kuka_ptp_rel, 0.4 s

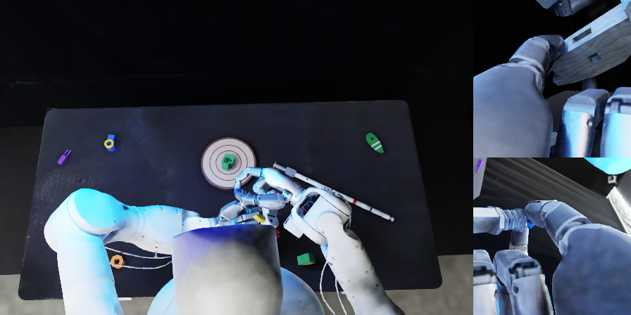R joints 9 -27 74 124 -77 26 -30, 359 -3 257, -13 94 -32, -95 -2 31, 7, tips -41 -86 196, -41 -100 196, -26 -75 100, -5 -78 94, 13 -85 83. L joints 87 -23 -50 94 66 40 11, 355 -80 170, 29 -71 65, -21 -71 -68, 33, tips -44 77 196, -46 121 198, -25 76 99, -4 79 94, 15 84 84. Camera 67 -8 1231, 36 0 -93, -1 -100 -1

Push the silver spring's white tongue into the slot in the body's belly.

R: PTP_REL {A1 -0.37, A2 -2.81, A3 -0.92, A4 -1.05, A5 1.42, A6 -1.92, A7 3.28}
R: GRIP(0.0)
L: GRIP(0.0)
L: SET_thumb({thumb_x 0.3, thumb_y 0.9, thumb_z -0.3})
